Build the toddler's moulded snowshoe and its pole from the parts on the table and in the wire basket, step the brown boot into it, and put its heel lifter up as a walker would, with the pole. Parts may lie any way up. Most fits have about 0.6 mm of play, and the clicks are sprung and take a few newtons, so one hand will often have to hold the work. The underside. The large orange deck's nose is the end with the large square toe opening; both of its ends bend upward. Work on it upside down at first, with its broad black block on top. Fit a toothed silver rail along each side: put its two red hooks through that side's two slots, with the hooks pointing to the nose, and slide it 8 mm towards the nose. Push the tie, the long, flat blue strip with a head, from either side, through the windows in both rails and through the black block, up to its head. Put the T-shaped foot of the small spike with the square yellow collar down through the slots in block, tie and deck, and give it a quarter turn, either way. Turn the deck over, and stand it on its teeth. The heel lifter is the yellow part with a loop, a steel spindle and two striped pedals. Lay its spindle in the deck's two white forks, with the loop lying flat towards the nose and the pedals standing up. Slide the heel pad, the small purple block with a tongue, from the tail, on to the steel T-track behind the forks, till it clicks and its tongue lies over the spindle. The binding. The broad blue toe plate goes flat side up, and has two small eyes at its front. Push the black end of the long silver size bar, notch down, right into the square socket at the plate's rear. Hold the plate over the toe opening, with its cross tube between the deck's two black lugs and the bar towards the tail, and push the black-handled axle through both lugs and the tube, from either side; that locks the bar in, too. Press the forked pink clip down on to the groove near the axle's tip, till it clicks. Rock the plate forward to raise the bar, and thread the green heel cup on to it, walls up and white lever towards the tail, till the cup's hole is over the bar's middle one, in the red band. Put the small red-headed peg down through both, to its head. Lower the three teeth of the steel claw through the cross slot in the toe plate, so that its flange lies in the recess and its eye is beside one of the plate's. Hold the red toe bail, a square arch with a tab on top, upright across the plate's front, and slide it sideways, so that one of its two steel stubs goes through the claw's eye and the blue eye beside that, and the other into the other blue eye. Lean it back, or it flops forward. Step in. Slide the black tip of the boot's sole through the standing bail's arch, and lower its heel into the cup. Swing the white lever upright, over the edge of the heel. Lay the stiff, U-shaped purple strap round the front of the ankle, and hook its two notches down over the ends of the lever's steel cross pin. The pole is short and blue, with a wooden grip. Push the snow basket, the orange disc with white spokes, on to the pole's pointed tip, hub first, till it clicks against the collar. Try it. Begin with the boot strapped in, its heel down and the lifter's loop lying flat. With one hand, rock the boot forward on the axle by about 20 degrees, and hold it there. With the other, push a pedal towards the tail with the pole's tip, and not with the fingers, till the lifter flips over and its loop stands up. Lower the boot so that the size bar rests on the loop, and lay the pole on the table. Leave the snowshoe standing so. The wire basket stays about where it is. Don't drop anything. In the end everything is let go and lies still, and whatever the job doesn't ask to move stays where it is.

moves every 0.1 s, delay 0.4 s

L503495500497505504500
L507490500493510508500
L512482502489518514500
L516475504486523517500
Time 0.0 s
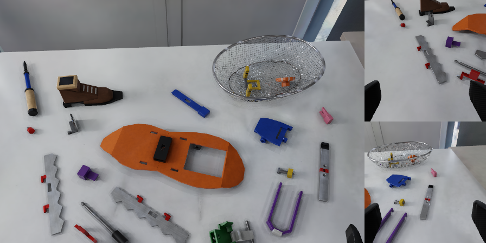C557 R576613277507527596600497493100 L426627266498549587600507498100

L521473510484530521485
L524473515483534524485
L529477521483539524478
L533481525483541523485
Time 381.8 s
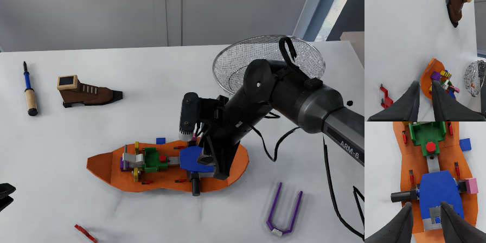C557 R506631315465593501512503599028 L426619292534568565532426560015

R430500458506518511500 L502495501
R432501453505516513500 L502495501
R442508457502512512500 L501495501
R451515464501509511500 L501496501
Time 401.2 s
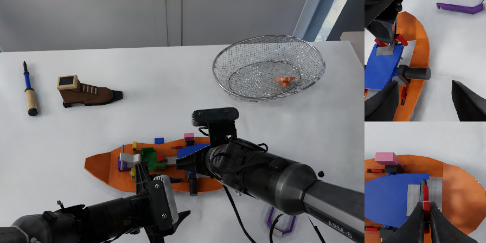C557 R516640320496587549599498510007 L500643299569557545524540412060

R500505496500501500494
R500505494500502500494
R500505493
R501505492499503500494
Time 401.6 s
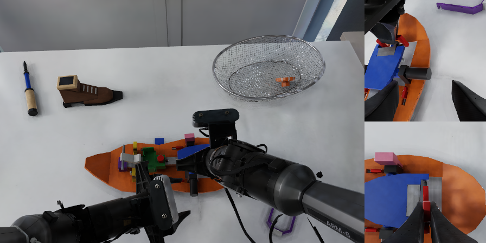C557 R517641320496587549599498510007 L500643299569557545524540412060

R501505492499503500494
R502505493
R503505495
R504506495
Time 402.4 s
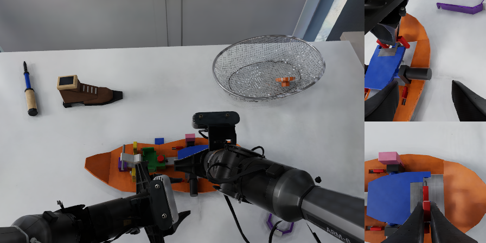C557 R516640319497586550600500506007 L500643299569557545524540412060

R502503499
R501502500
hold
hold
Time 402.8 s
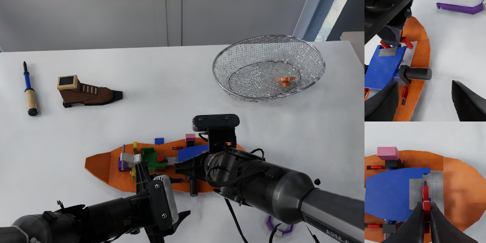C557 R516641318497587550600499506007 L500643299569557545524540412060

R500500500
R499498501
R498497501500501500494
R498496501
R497495501501501501494
R496494501
R496494501
R497494502
R497495502
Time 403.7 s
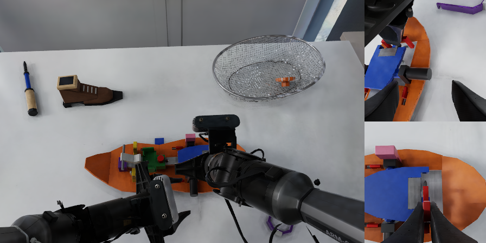C557 R517641317498587550600499506007 L500643299569557545524540412060

R497495502
R497495502
R497495502
R498496501
R498497501
R499498500
hold
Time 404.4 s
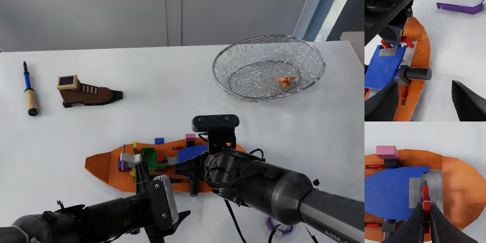C557 R516641317498587550600499506007 L500643299569557545524540412060

hold
hold
hold
R501501502
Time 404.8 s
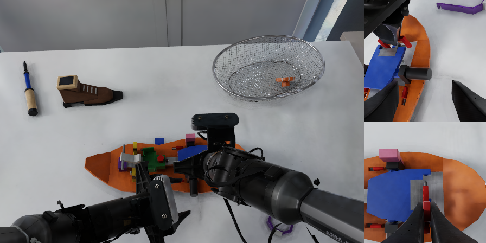C557 R516640318498586550600499505007 L500643299569557545524540412060

R501501504500500501494
R501501505
R501501506
R501501507
R500502507
R501503507
R501504507
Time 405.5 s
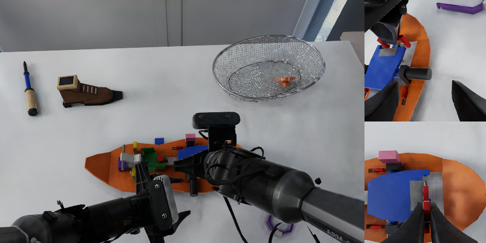C557 R516640318498587550600500504007 L500643299569557545524540412060

R501504507
R501505507
R501505507
R501505507
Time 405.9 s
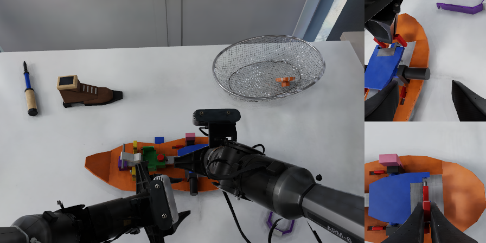C557 R516639320497586550600501504007 L500643299569557545524540412060

R501505505
R501505503
R500505502
R500505502
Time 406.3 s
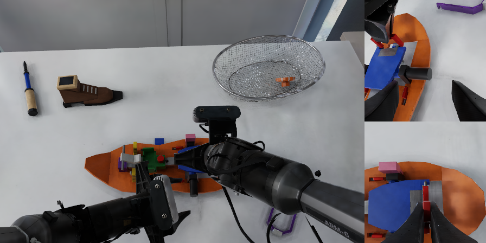C557 R516639321497586551600501504007 L500643299569557545524540412060

R500505502
R500504502
R500504501
R500504500
R500502500
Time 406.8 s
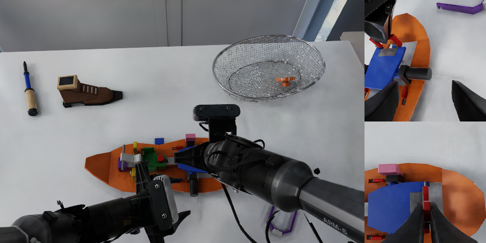C557 R516639322497586551600501504007 L500643299569557545524540412060

hold
hold
hold
hold
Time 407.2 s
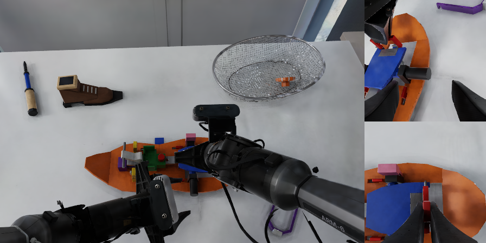C557 R516640322497586550600500505007 L500643299569557545524540412060

hold
R500499498
R500498496
R500498495
R500498494
R500498491
R500497489
R501497488
R501498487
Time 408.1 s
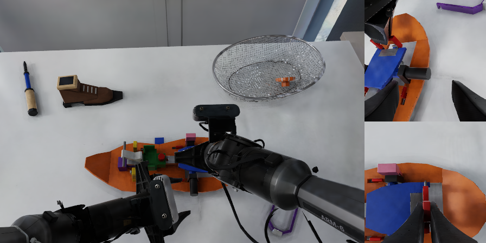C557 R516640322497586550600500505007 L500643299569557545524540412060

R502500491
R503502494500499499494
R502503496
R501503497
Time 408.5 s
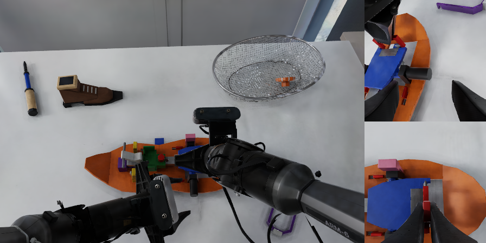C557 R516640320497587550600501505007 L500643299569557545524540412060

R501502498
R501501498
R501501498
R501501497
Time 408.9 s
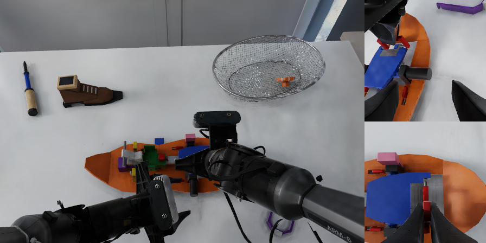C557 R516640319496587550600501506007 L500643299569557545524540412060

R501501497
R501501498
R501501498
R501500498
hold
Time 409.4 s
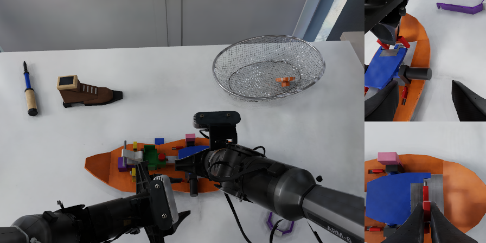C557 R516640319496586550600501506007 L500643299569557545524540412060

hold
R501498501
R501498501
R500498501
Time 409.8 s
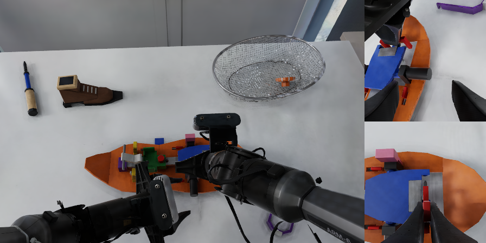C557 R516641318497587550600500506007 L500643299569557545524540412060

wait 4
R500498501
R500497502
R500497502
R500497502
R500498501
R500498501
R500498501
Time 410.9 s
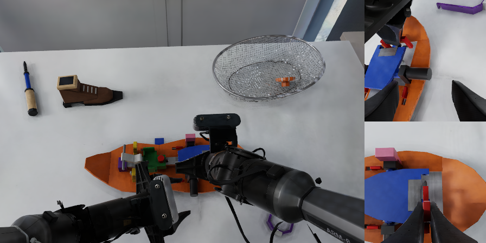C557 R516641318497587550600500506007 L500643299569557545524540412060

R500498501
R500498501
R500498501
hold
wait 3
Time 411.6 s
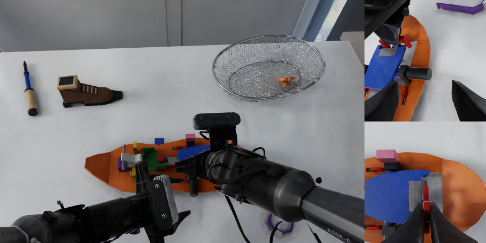C557 R516641318497587550600500506007 L500643299569557545524540412060

R499500501
R499501501
R499501502
R500502503
R500502503
R501503501
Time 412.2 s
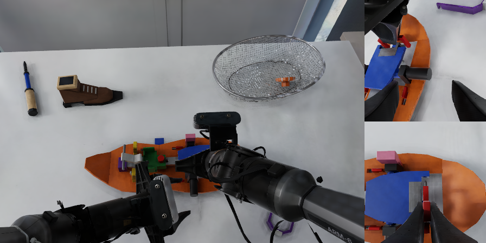C557 R516640319497587550600500506007 L500643299569557545524540412060

R500504500
R500504500
R500504500
R500504500
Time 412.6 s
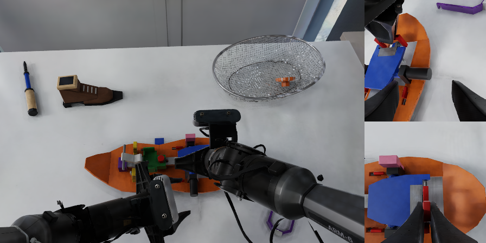C557 R516639319496586551600501506007 L500643299569557545524540412060

R500503500
R500503500
R500502500
hold
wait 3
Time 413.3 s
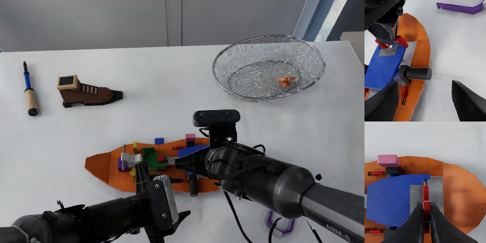C557 R516640320497586550600500506007 L500643299569557545524540412060

R500500501
R500500503
R500500504
R500500504
R500500504
R500500504
R500500504
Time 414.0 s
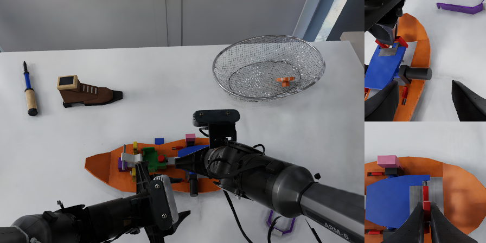C557 R516640320497586550600500506007 L500643299569557545524540412060

R501500503
hold
hold
hold
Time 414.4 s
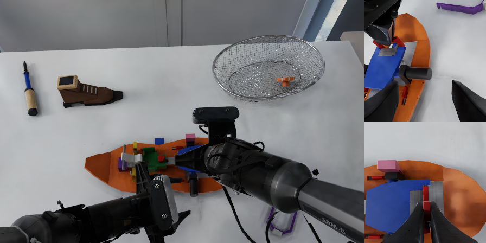C557 R516640322497586550600500506007 L500643299569557545524540412060

hold
L492495500
L484489500
R500500500500500495494 L479485500
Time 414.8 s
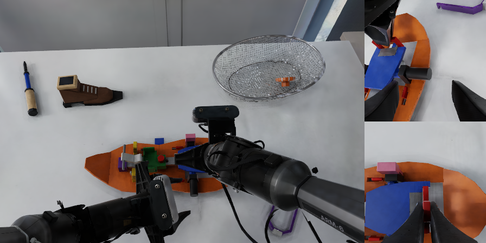C557 R516640322497587550600500506007 L500643299569557545524540412060

R499500500500500492494 L478486500
R498500499500500491494 L481490499
R498500499501500490494 L484492499
R499500499501500491494 L486494499
R499500499501500492494 L487495500
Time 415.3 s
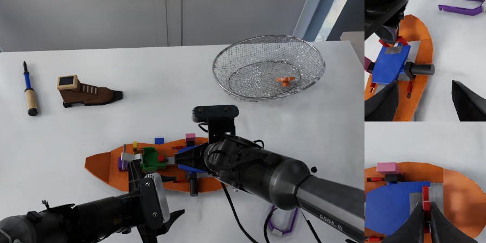C557 R516640322498587550600499506007 L496640299570556545525540412060

R499499499500500493494 L488496500
R499500499500500494494 L490496500
R499499500501500492494 L491496500
R498499499501500490494 L490496500
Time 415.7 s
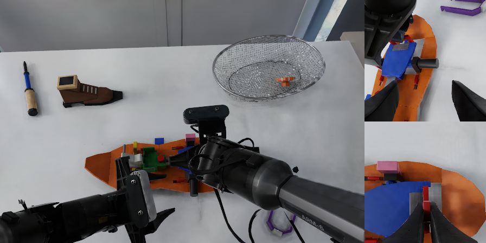C557 R515641322506586550599489506007 L492637298570555544524540412060

R498499499501500490494 L490497501
R499499499501500494494 L493499501
R500500499501500497494 L495501501
R500499500 L496501501
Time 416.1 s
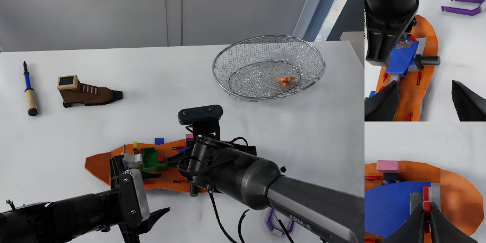C557 R515641322513586550598482506007 L490635298571555544524540412060

L496501501
L496501501
L497501500
L498500500
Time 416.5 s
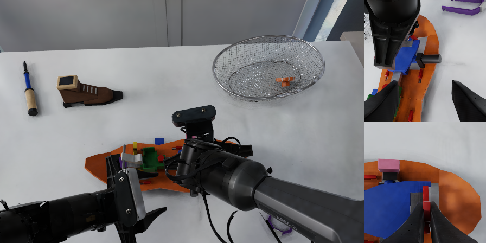C557 R515641322518585550597476506007 L489634298571555544524540411060

hold
hold
hold
hold
R500499500500500500520
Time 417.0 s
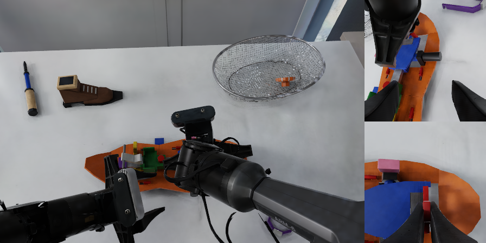C557 R515640322518584551597475506007 L488635298570556545524540412060

R500499501500500500520
R497486499500500500515
R493473497
R494460490497500502500 L497498514500496501500
R497450483494501504500 L493496528501490502500
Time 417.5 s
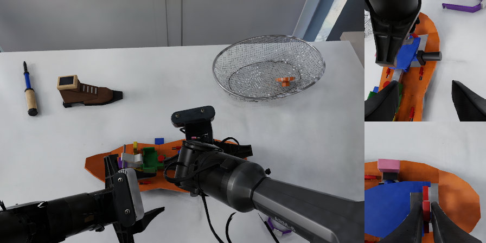C557 R515640322518584551597475506017 L488634298570556545524540412060

R515472464482504514500 L485490551502483503500
R533498449470506523500 L479486565502477503500
R536513442468509533500 L469483577501471503506
R530515441471511539500 L462481581500468502506
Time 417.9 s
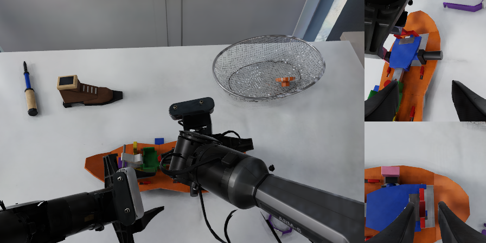C557 R514632321520584550597475505026 L487634300568557546526540412060

R515504452483515544500 L454479581498465501507
R506494465492518546500 L448478578496463500500
R506485482503524544500 L442477572496459496500
R502486495506518530500 L459485546494473497500
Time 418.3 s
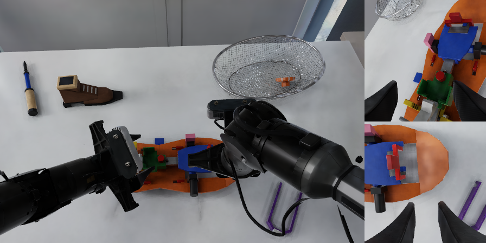C557 R526629306503598521600498499026 L479629320552558563544545422064

R507484502510522528500 L455486543492472495500
R515484507513526525500 L448487543487467491500
R525484510515532525500 L437486549483459486500
R526486512514530519500 L436496540479456481500
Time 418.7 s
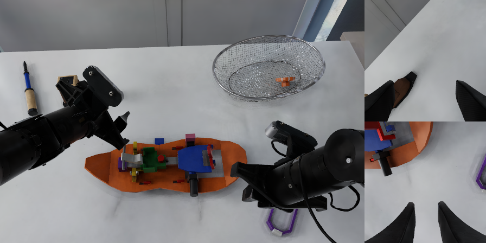C557 R531629294461591512588540475026 L462621344523559578572543446069

R526489511513526514500 L442507530476458478500
R517493508509516507500 L457523519476465477500
R510496506505509503500 L470533513478471477500
R505497504503504501500 L484539510486483485500
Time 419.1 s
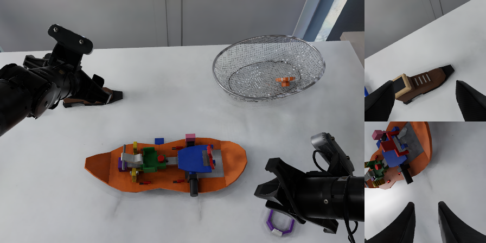C557 R536624294444576534564565459026 L444616358499567574592530475069

R504498503502503500500 L494541510492492493500
R503499503502502500500 L500527508497498498500
R503499502 L503512506
R502499502 L504500506
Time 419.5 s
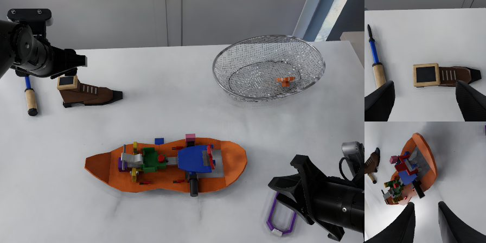C557 R540622296445568548551573455026 L429620365490582556599507507069

R502500501 L504496506503501499500
L504496506503501499500
L504496506503501499500
L504497505503501500500
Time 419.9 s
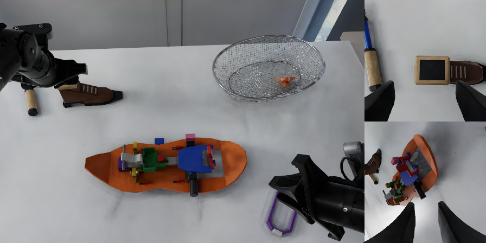C557 R540622297445567549550574455026 L426632365491588547599502515069

L503498504
L501500502
hold
hold
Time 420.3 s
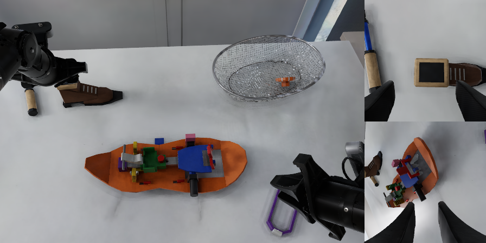C557 R541622297446567550550574455026 L426631366491587549599502515069

hold
hold
L503509503499501500500
L505516506
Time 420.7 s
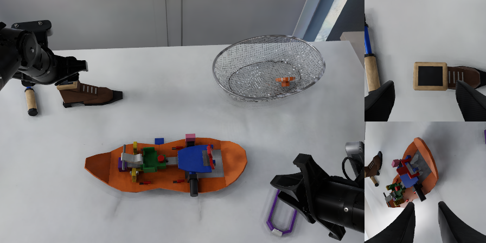C557 R541622297446567550550574455026 L427631367491586550599501515069

L506519507
L505515505499501499500
L502510506
L498507507
L497506507
L498505504
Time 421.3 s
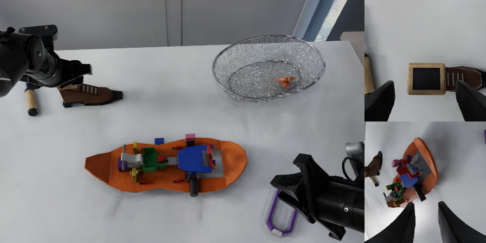C557 R541622297446567550550574455026 L428636368492587549599502514069

L498505503
L498505504
L497505505
L498505504
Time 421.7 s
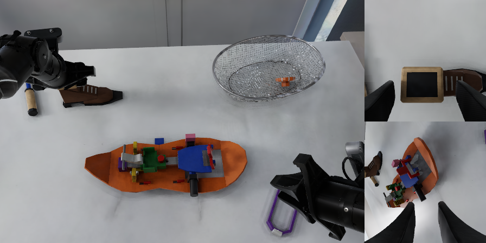C557 R541622297446567550550574455026 L429638370492587549599501514069

L498504503
L498502502500499500460
L498500502500499500460
L498500501500499500460
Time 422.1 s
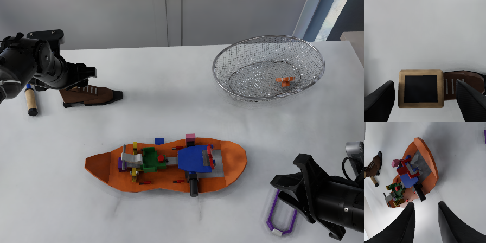C557 R541622297446567550550574455026 L429640371493587549599501513069

L498500500500499500460
L497500500500499500460
L498500500500499500460
hold
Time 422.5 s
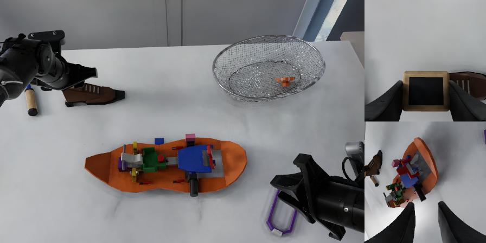C557 R541622297446567550550574455026 L429641372493587549599501513048

hold
hold
L499486500
L498472500
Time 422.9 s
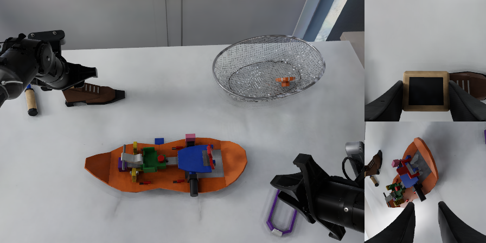C557 R541622297446567550550574455026 L429641372493587550599501514048

L504451496
L509434493
L530433477499502501490
L550438462499503502490
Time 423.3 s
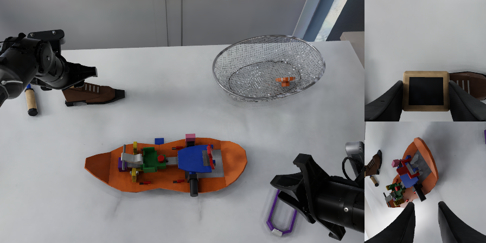C557 R541622297446567550550574455026 L429641372492587549599501514048

L567452448499503503490
L572463440498503504490
L567477433498502505490
L560484429498502506490
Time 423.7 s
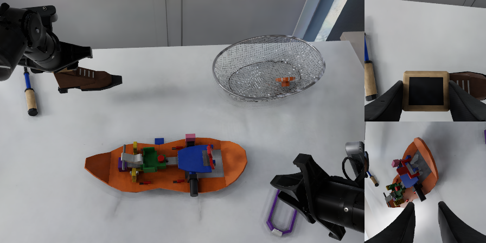C557 R541622297446567550550574455026 L432623370491587549599501515048

L554495426499503507490
L551504424500503508490
L545513428501504508490
L541518433502505508490
